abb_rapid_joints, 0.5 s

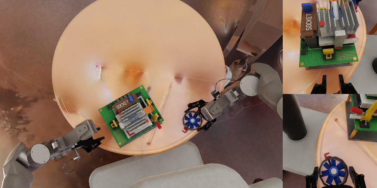R joints 21 40 -65 -46 0 -44 48, 255 -207 33, -14 70 -70, 96 27 7, 69. L joints -14 46 62 -77 -13 -4 -34, 298 123 77, 11 -70 -71, -99 -15 0, 26. Camera 113 32 1304, 22 -7 -97, -30 -95 0
T_ROB_R: MoveAbsJ [21.5,40.0,-64.5,-45.6,0.0,-43.7,48.0], vmax, fine, tool0;
T_ROB_R: g_MoveTo 68.7;
T_ROB_L: MoveAbsJ [-14.5,46.1,61.8,-77.4,-12.7,-4.5,-33.9], vmax, fine, tool0;
T_ROB_L: g_MoveTo 26.2;

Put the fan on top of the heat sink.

T_ROB_R: MoveAbsJ [24.6,35.0,-65.5,-37.5,0.4,-46.3,52.8], vmax, fine, tool0;
T_ROB_R: g_MoveTo 69.9;
T_ROB_L: g_MoveTo 26.0;
